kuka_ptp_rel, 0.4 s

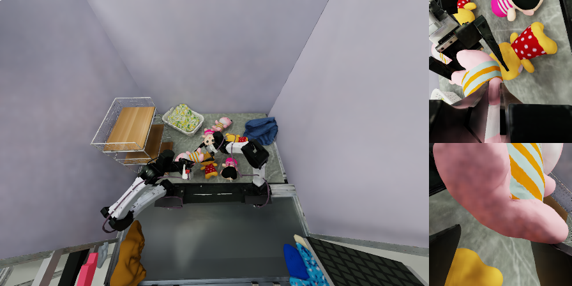R joints 41 111 60 24 -78 -56, 215 100 146, -52 85 -9, 72 49 49, 86. L joints -40 32 44 -48 30 66, 123 127 235, 22 -84 -50, -77 17 -62, 14. Camera -174 10 971, 52 -2 -86, -2 -100 1

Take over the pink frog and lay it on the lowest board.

R: PTP_REL {A1 -0.11, A2 0.00, A3 0.33, A4 -0.24, A5 -0.21, A6 -0.19}
L: PTP_REL {A1 -0.47, A2 -0.22, A3 -0.14, A4 0.10, A5 -0.38, A6 -0.31}
L: GRIP(0.0)
